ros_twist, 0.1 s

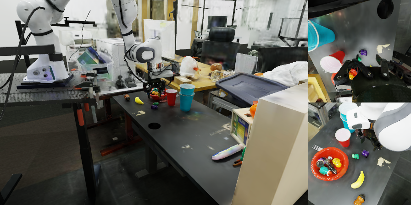R 560 -34 92, 0 -2 -100, -97 -23 0, 68. Camera 351 -1141 548, 17 90 -40, 98 -18 1

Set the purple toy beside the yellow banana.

twist: {linear: {x: -0.002, y: -0.002, z: 0.004}, angular: {x: 0.00, y: 0.00, z: 0.00}}
gripper: {position: 0.068}
